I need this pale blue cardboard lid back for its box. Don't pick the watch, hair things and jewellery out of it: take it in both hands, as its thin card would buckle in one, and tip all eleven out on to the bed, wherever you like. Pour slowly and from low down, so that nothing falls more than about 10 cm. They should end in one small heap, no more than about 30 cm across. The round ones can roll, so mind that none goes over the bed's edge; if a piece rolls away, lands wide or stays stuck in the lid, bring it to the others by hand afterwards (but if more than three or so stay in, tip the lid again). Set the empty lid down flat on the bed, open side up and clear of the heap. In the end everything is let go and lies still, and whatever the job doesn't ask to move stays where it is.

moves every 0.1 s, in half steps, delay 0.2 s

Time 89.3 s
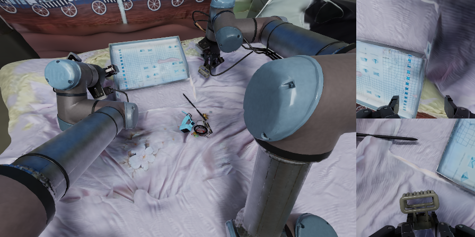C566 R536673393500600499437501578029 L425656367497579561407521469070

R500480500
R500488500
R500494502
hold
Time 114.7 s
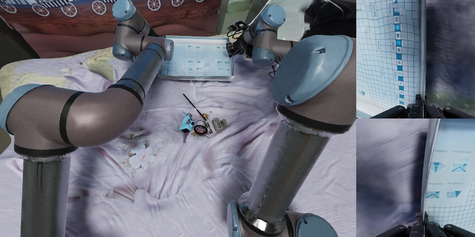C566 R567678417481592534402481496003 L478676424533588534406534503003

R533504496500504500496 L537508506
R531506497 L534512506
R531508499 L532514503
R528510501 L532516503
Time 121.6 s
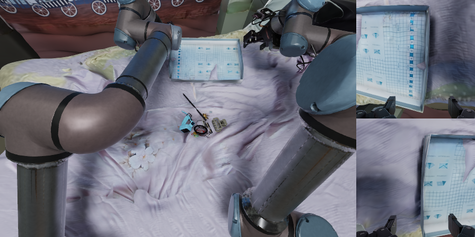C566 R585660412482592534402482499079 L486660421534588532406534505080

done
